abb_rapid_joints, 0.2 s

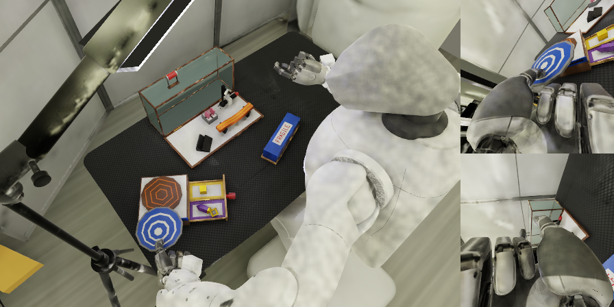R joints 6 -31 79 110 135 -31 1, 496 -143 233, 99 7 -11, -1 -78 -62, 34, tips -42 -76 200, -38 -115 199, -18 -77 99, 1 -78 93, 19 -85 82. L joints 52 -115 -12 99 47 18 -15, 268 554 153, 91 -40 -8, -9 -2 -100, 3, tips -39 91 189, -40 101 190, -21 74 101, -1 77 95, 18 83 84. Camera -48 557 1043, 40 -33 -86, -64 -76 0
T_ROB_R: MoveAbsJ [6.1,-30.6,79.3,110.2,135.1,-31.1,0.8], vmax, fine, tool0;
T_ROB_R: g_MoveTo 33.6;
T_ROB_R: Set_thumb [-41.8,-76.0,199.5];
T_ROB_R: Set_index [-38.1,-115.2,199.0];
T_ROB_R: Set_middle [-18.4,-76.9,99.4];
T_ROB_R: Set_ring [1.3,-78.3,93.1];
T_ROB_R: Set_little [19.0,-84.8,81.8];
T_ROB_L: MoveAbsJ [51.9,-114.5,-11.6,98.7,46.9,17.6,-14.6], vmax, fine, tool0;
T_ROB_L: g_MoveTo 2.6;
T_ROB_L: Set_thumb [-39.4,91.4,189.2];
T_ROB_L: Set_index [-39.8,100.6,189.9];
T_ROB_L: Set_middle [-20.9,74.0,101.2];
T_ROB_L: Set_ring [-0.9,76.6,94.7];
T_ROB_L: Set_little [17.5,83.0,83.5];

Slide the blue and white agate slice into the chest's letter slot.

T_ROB_R: g_MoveTo 35.6;
T_ROB_R: Set_thumb [-41.7,-76.3,199.5];
T_ROB_R: Set_index [-38.1,-115.1,199.0];
T_ROB_L: MoveAbsJ [48.3,-110.5,-15.4,96.4,48.8,18.6,-10.8], vmax, fine, tool0;
T_ROB_L: g_MoveTo 0.0;
T_ROB_L: Set_index [-39.7,100.5,189.8];
T_ROB_L: Set_ring [-1.0,76.7,94.6];
